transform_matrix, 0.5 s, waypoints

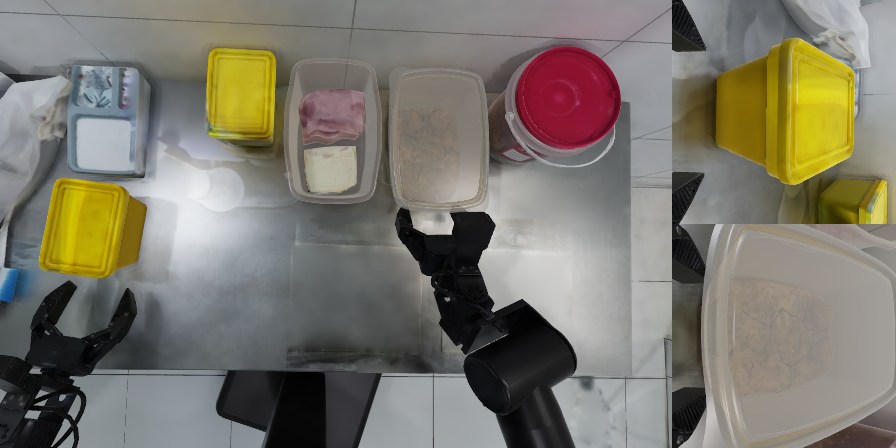R 446 -67 26, 68 24 -70, 33 -94 0, 89. L 98 463 29, 83 18 -53, 21 -98 0, 101. Camera 292 103 699, 8 -2 -100, 34 -94 4
right matrix: 0.657 0.333 0.676 0.446 0.235 -0.943 0.236 -0.067 0.716 0.004 -0.698 0.026; gripper: 0.089
left matrix: 0.512 0.214 0.832 0.098 0.116 -0.977 0.180 0.463 0.851 0.004 -0.525 0.029; gripper: 0.101

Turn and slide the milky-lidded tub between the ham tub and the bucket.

right matrix: 0.654 0.335 0.679 0.460 0.235 -0.942 0.239 -0.059 0.719 0.004 -0.695 0.029; gripper: 0.090
left matrix: 0.519 0.215 0.827 0.098 0.113 -0.977 0.183 0.466 0.847 -0.001 -0.532 0.027
